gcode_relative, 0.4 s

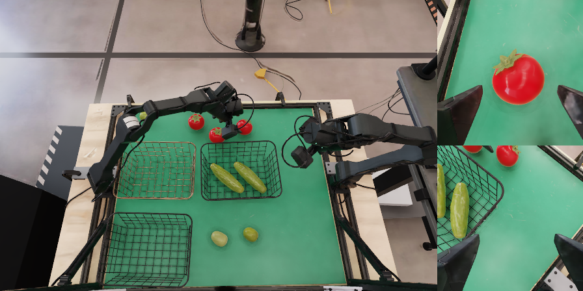R 69 -273 223, 35 30 -89, 66 -75 1, 79. L 246 -71 72, -1 -63 -78, -100 -5 5, 80. Camera -309 12 1033, 43 0 -90, -2 -100 -1

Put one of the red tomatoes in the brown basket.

T1 G91 G1 X0.0 Y0.0 Z0.0 A0.0 B0.0 C0.0 S79.8
T2 G91 G1 X-1.2 Y-16.1 Z-20.7 A-0.3 B-0.1 C-0.1 S79.8
